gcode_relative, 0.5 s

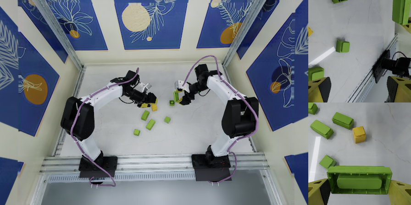R 336 -143 152, 5 70 -72, 100 -3 4, 63. L 290 5 149, -15 -77 -62, -21 -59 78, 63. Camera -113 -5 851, 51 0 -86, -2 -100 -1

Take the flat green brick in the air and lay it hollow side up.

T1 G91 G1 X5.9 Y-47.2 Z-14.3 A-12.6 B1.0 C0.4 S52.9
T2 G91 G1 X-10.7 Y-12.6 Z-11.1 A11.1 B-2.2 C-4.6 S63.9
